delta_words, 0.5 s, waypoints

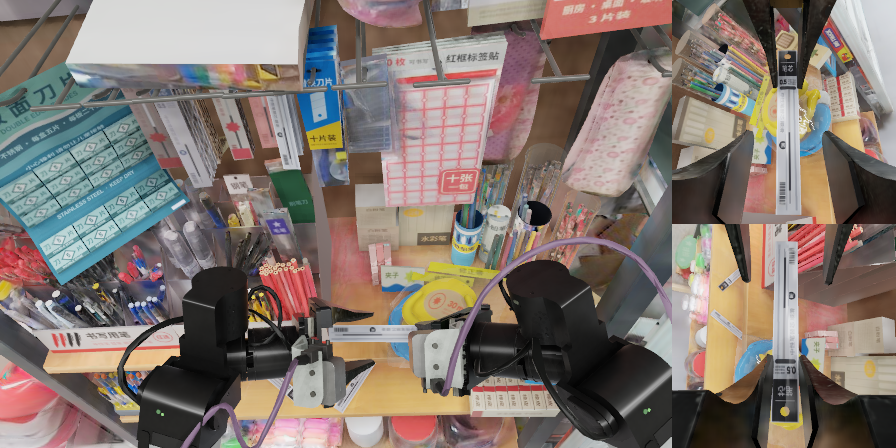R 47 612 291, -84 43 33, 1 -59 81, 21. L -26 596 283, 96 23 14, -2 59 -80, 56. Camera 1065, -8 78 61, 99 10 0

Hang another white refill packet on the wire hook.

R left 2 up 1 away 1 tipaway 0 close 10 L right 15 down 18 away 15 tipaway 3 cw 1 tipright 1 open 2
